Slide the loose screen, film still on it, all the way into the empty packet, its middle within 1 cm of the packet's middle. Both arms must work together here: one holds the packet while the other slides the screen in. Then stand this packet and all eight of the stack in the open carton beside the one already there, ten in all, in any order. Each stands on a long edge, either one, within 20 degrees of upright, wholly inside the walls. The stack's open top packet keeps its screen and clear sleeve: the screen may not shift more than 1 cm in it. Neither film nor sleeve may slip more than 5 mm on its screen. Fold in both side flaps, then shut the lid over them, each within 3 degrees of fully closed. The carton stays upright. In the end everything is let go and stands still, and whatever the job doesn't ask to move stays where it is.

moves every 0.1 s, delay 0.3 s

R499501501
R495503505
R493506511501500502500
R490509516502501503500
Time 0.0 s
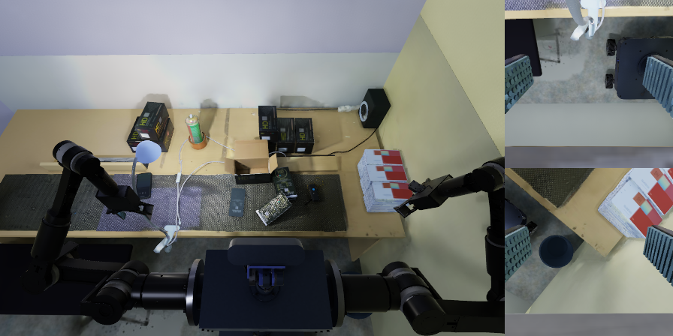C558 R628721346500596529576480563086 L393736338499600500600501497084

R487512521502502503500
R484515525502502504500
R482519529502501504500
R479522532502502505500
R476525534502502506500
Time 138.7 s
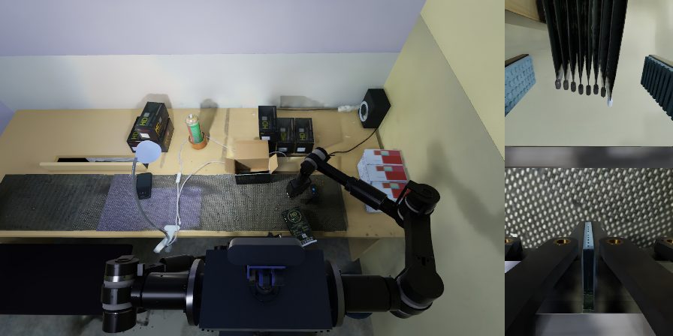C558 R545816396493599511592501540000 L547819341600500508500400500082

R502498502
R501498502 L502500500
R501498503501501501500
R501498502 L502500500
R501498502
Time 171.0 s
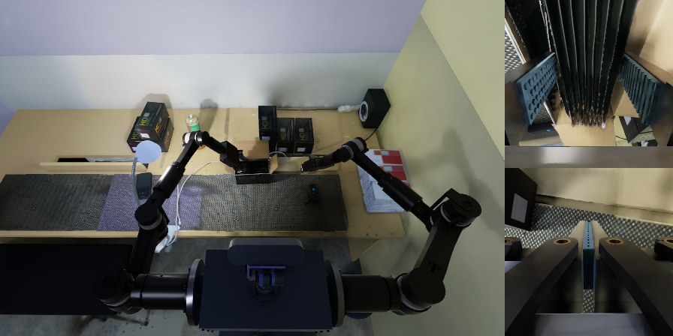C558 R558793423473589536596521520000 L488800434546587517496483598055

L499501499
L499501499
L499502499
L499499498
L498495498
L497492498
L497489499
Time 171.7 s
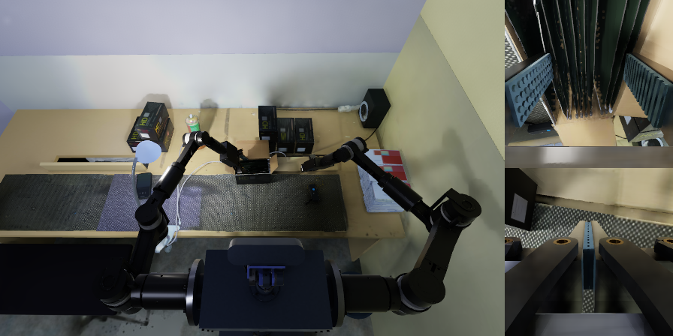C558 R558793423473589536596521520000 L489800434546587517496482598059

L498488500
L499487500
L500487500
L501486500
L501492500
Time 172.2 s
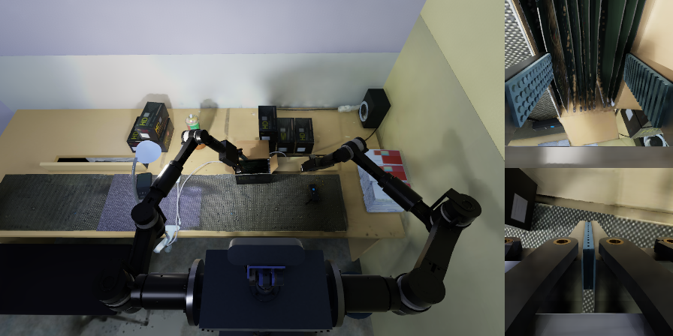C558 R558793423473589536596521520000 L488796433546587517497483598059

L501492500
L501488500
L500492501
L500498500
hold
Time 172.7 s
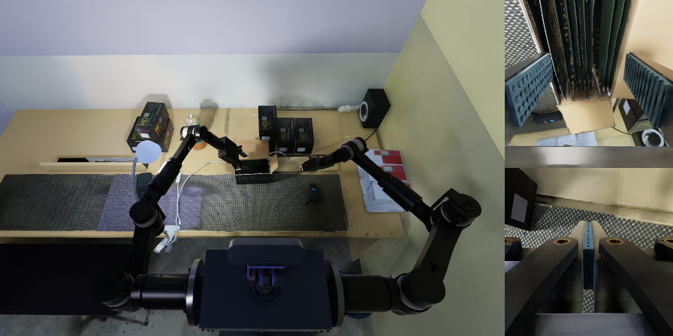C558 R558793423473589536596521520000 L488790433545587517497483598059

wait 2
R496500501 L497502495501499505493
R492501502 L493505491502499509493
R491501502500499500500 L493504491503501509486
R491501502500498501500 L493504491503500508486
R490501503 L493505489504499509486
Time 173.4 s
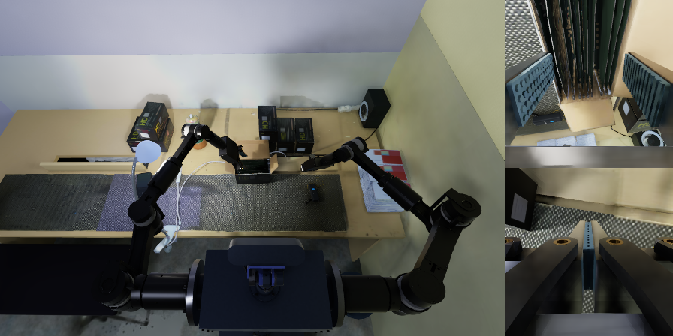C558 R557793423473589536596521520000 L488790431540590518498482598051

R491501502 L493505490504500509486
R491501502 L493504490505500508486
R491501502500499501500 L492504490505499508486
R491501502 L491504490505500508487
R491501502 L492503490505500506489
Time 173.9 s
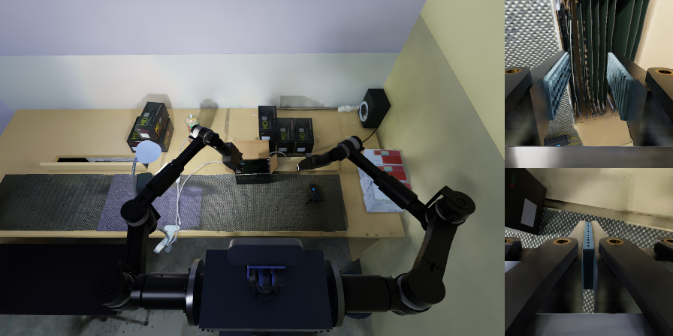C558 R553793425471589536595522522000 L484793426526593525500475597021

R490501502500499501500 L491503490506500505491
R490501502 L491503490506500505500
R491501502500499501500 L491503490505500505500
R490501502 L490503491505499504500
R491501502500499500500 L490503491506499503500
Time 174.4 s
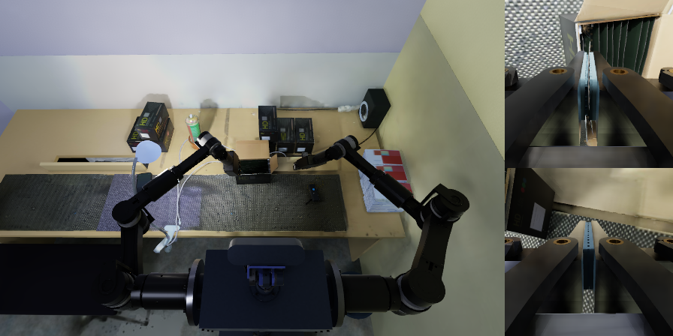C558 R548794426470588536595523523000 L480794421515593535502465593000

R491501501 L489504491506500502500
R491501501500499501500 L489504492506500502500
R491501502 L488504492506499502500
R494501501 L492502494504500502500
R494501501500499500500 L491503496505500501500
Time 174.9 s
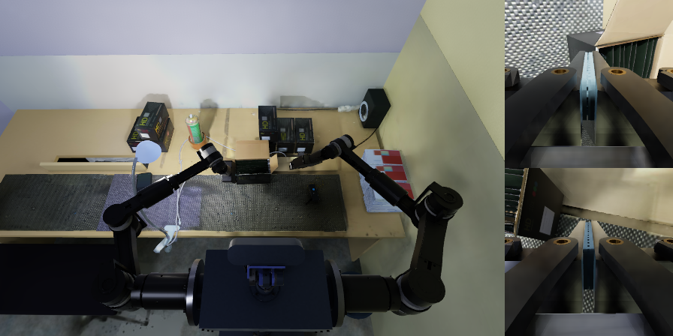C558 R544794427468588535594524524000 L475795416510590543503456590000

R493501501 L490504496506499501500
R493501501500499501500 L488504496506499501500
R494501501 L490503496506499501500
R494501501 L490503499506499501500
R493501501501499500500 L491503501505499500500
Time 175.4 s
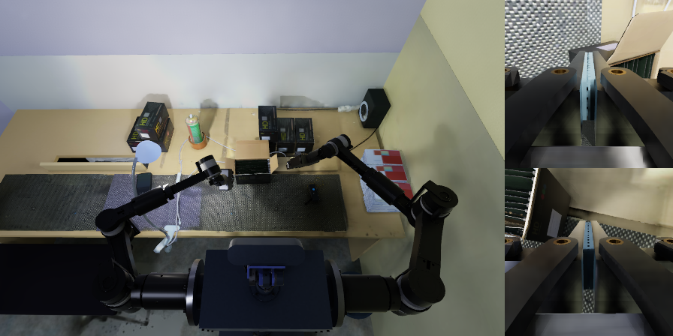C558 R541795428467588535593525526000 L470797413507585552503448585000

R494501501 L491502502505499500500
R496500500 L492502501504499500500
R496500500 L493502501504500500500
R496500501 L495502501503500500500
R497501500 L496501502503499500500
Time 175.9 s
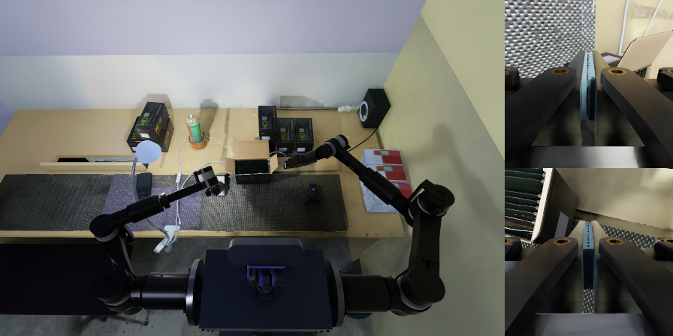C558 R537795428466587535593525527000 L465798413505579560501439580000

R497501500500499501500 L496500503
R497500500 L496501503502500500500
R498500500 L497501503
R498500500 L498500502502500500500
R498500501 L498500502
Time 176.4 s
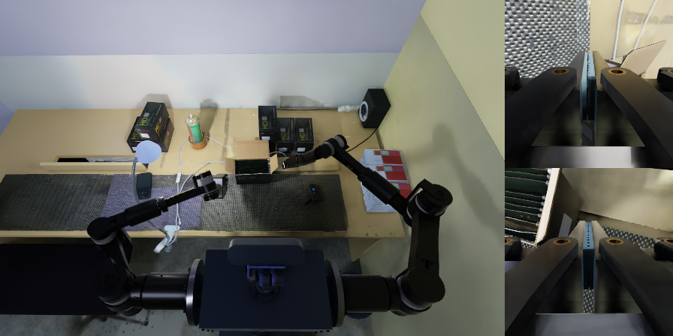C558 R536795429465587535593526528000 L462799415505576565500435576000

L498500502502500500500
R499501500 L498500502
R498501500 L498501502
L498500502501500500500
R498500500 L498500502502499499500
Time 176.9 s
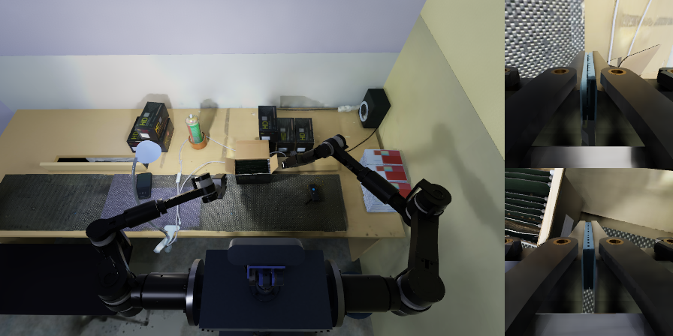C558 R535795429465587535593526528000 L461799416505574567500433574000

L498500502
L498501501
R499500500 L498500501501500500500
R498500500 L498500502
L499500502502500500500
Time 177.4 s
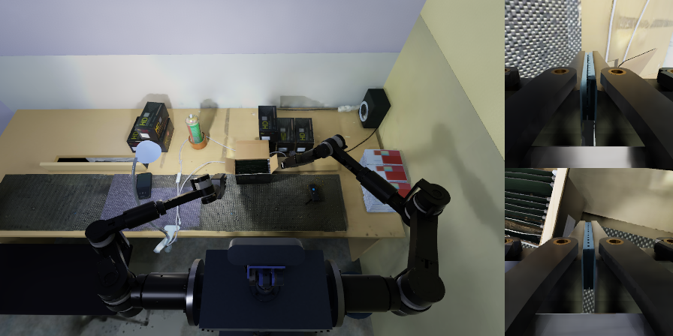C558 R534795429465587535592526528000 L460799417505573568499431573000

R498500500 L499500502
hold
hold
hold
hold
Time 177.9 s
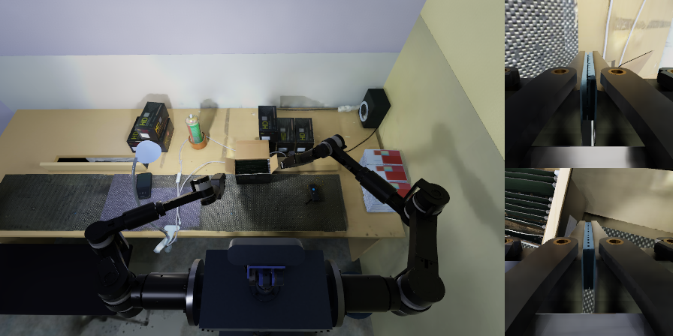C558 R533795429465587535592526528000 L460799418505571570499430571000

hold
R499503501 L500505504
R498505502 L500509509
R497506502 L500509509
R497505502 L501509509
R497505502 L501510510
R498504502 L501508507
R496500500 L503500503
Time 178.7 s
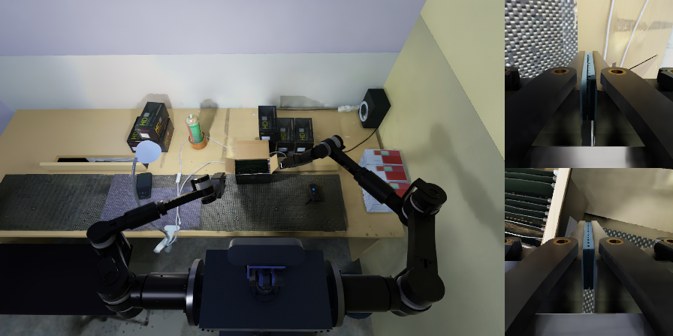C558 R532797430465587535593526527000 L459803421505571570498430571000

R494496500 L504494501
R493492500 L502491500
R491489499 L501488501
R493491500 L500489502
R493493500 L503489502
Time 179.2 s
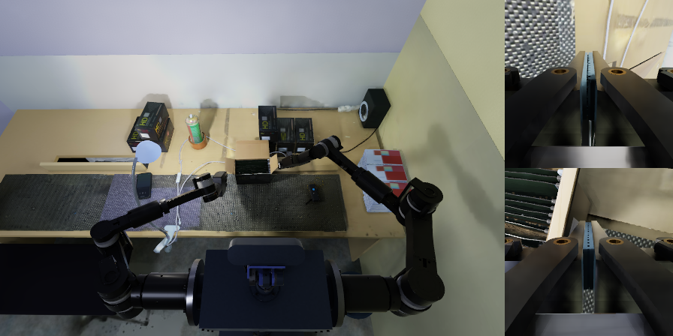C558 R530797430465587535592526528000 L461803423506571570498430571000

R492493500 L506489501
R491493499 L506488502
R495496499 L504492501
R495497500 L506493501
R494497500 L509492502
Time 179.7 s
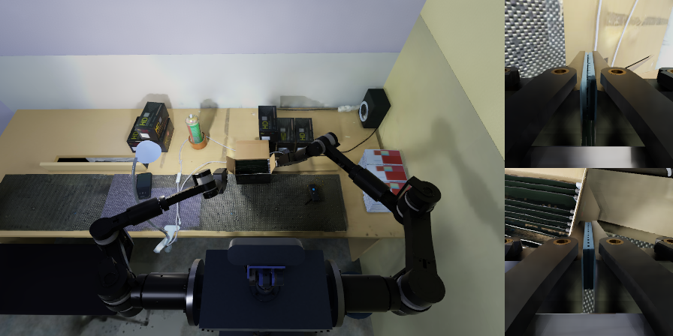C558 R526793430465587535592526528000 L463797424506571570498430571000

R492497499 L510491502
R491497499 L511492502
R490498500 L513494502
R492499500 L510496502
R491500499 L510497502
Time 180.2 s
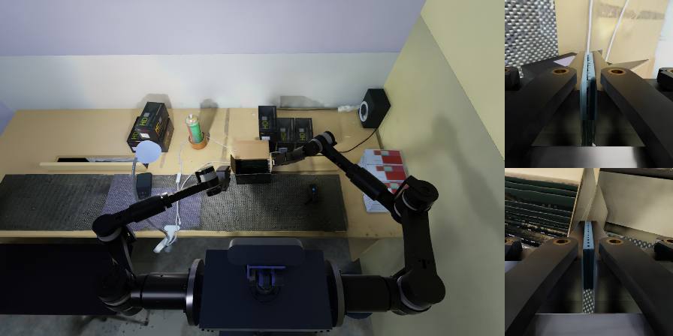C558 R522791430465587535592526528000 L467793425506571570498430571000

R490500499 L511497503
R489502499 L512498503
R489503499 L512500503
R491504499 L512502502
R492504500 L511504502
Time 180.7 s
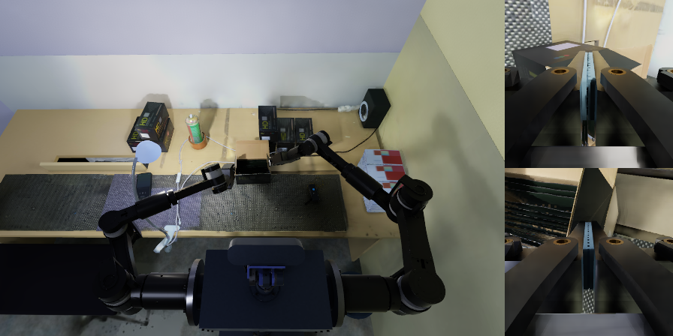C558 R518791430465587535592526528000 L472791426506571570499430571000

R494504500 L509503502
R495504499 L508504502
R495505499 L507505502
R495505500 L506505501
R496504500 L505504501
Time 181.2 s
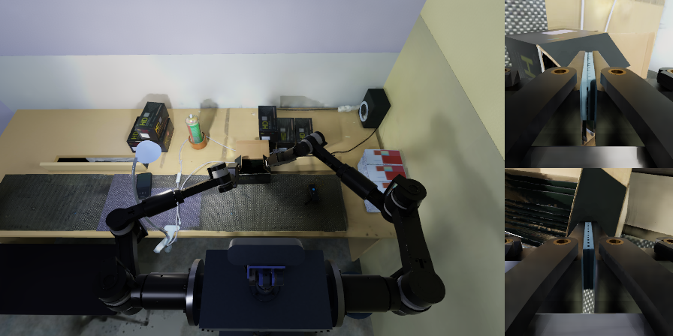C558 R514793430465587535592526528000 L478792428506571570499430571000

R497503500 L504504501
R497503500 L503504501
R498504499 L503504501
R498503499 L503504501
R499503500 L503504500
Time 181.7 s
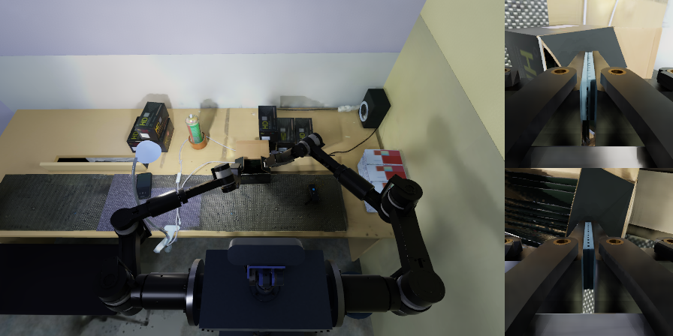C558 R512795430465587535592526528000 L479795428505571570499430571000

R499502500 L502504500
R499502500 L501503500
R499502500 L501503501
L501502501
R499501500 L501502500
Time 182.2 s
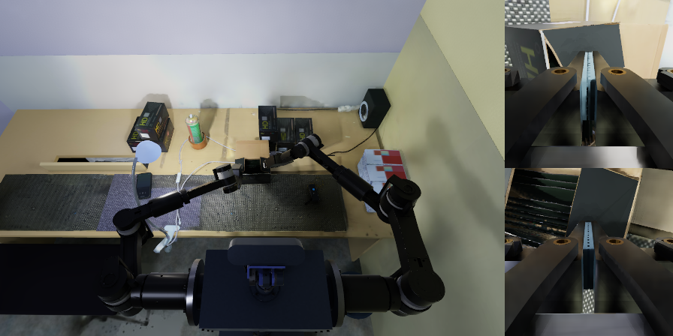C558 R512797430465587535592526528000 L480797428505571570499430571000

R499501500 L501502500
L501502500
R499501500 L501502500
R499502500 L501502501
R499503500 L501502501
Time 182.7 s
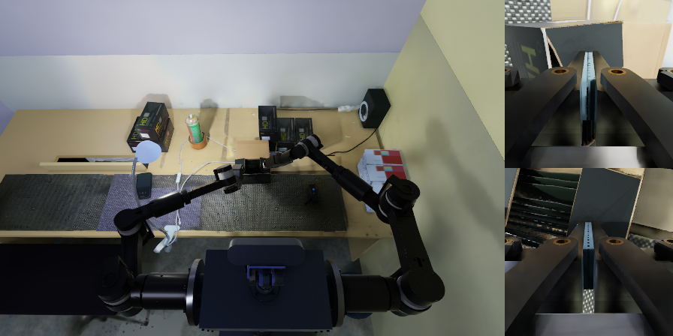C558 R511797429465587535592526528000 L481798429505571570499430571000

R500503500 L500502500
L500502500
R500502500 L500502500
R500503500 L500502500
R500503500 L500503500
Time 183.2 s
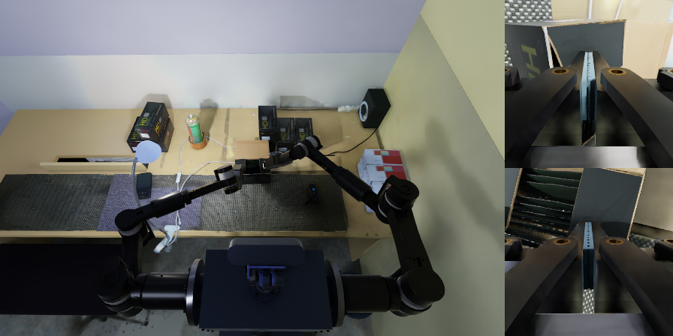C558 R511798429465587535592526528000 L481799429505571570499430571000

hold
hold
hold
hold
hold
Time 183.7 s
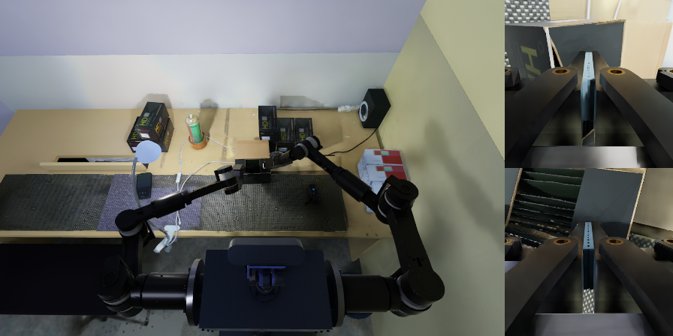C558 R511799430465587535593526527000 L481799430505570571500429571000

R501497499 L500497498
R503494499 L500493496
R505491499 L499492495
R506489499 L500491494
R507491504500500503500 L499493495
R509494509500501506500 L499495496
R510495511500502506500 L499496496
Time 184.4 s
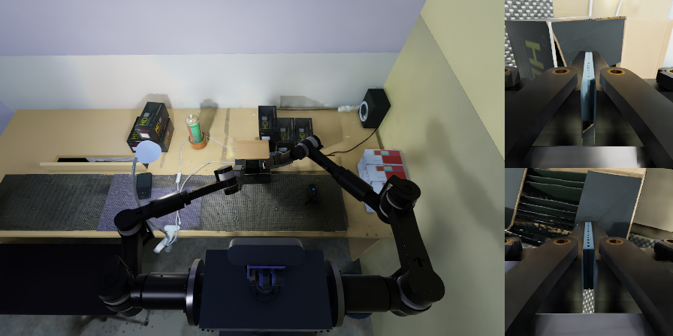C558 R512796429465587535592526528000 L482797427506571570499430571000

R507497508500501505500 L499497496
R507499508500501505500 L499497496
R509500511500502506500 L498497495
R509500512500502507500 L498496494
R508500509500502505500 L499497495
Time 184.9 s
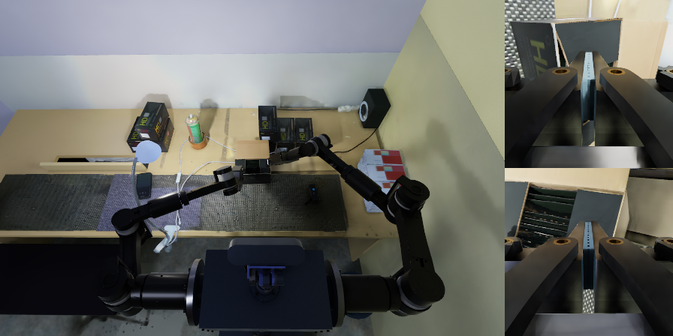C558 R516794433458583536590534527000 L481795425506571570499430571000

R508502508500502505500 L498496493
R508503510500502506500 L497495490
R509504511500503507500 L496495489
R507503509500502506500 L497496491
R507504508500502506500 L497496492
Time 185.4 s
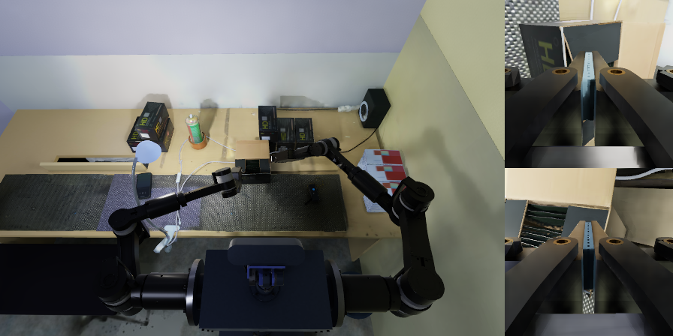C558 R519794437450578537587543526000 L480793422506571570499430571000

R507505510501503506500 L497495490
R509506511501504506500 L496494489
R507505508501503505500 L497496491
R505506509501504506500 L497496492
R504507510501504507500 L497495491
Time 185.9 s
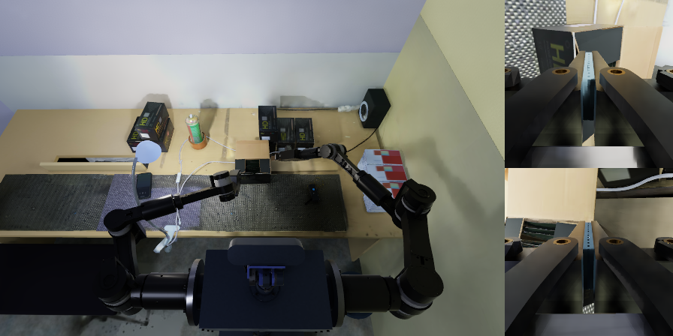C558 R522796442443572540582553523000 L479790417506571570499430571000

R504508509501504506500 L497495490
R504508508500504505500 L497496491
R502507508501504505500 L497496492
R500506508501504505500 L497496493
R499506506501504505500 L498496493
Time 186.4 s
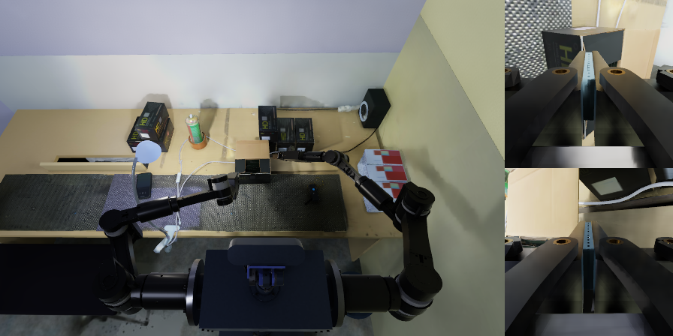C558 R525799447438564546577561518000 L477788411506571570499430571000

R499505505501504504500 L498497494
R500505505500503503500 L498498495
R500504505500503503500 L498498495
R500503504500502503500 L499498496
R498502502501502502500 L499498497
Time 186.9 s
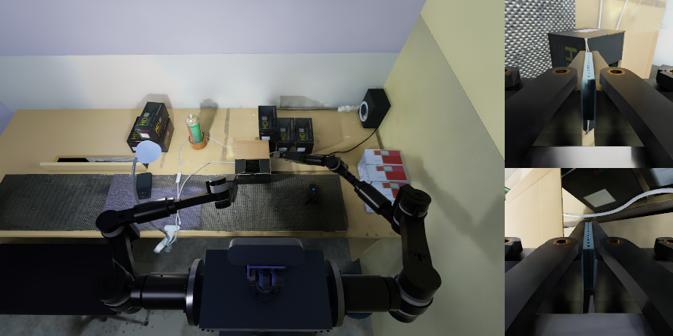C558 R526802451437558552573567515000 L476786408506571570499430571000

R496501502501502502500 L499498497
R496501502500502502500 L499498496
R497501502 L499498496
R498501502500501502500 L499499497
R497501502501502502500 L499499498
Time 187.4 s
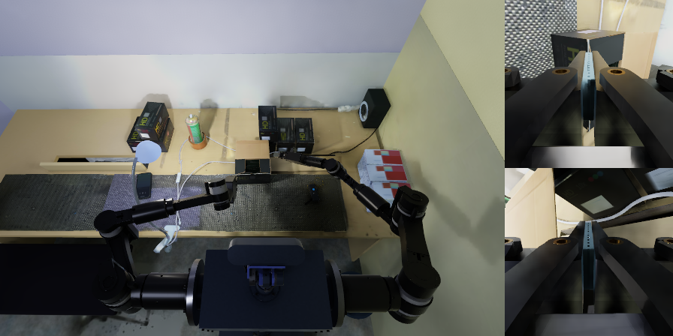C558 R525803453437555555571569513000 L475785406506571570499430571000

R498501501 L499499498
R498501501500501501500 L500499498
R498501502 L500499498
R497501501500501501500 L499499498
R498500501 L499499498
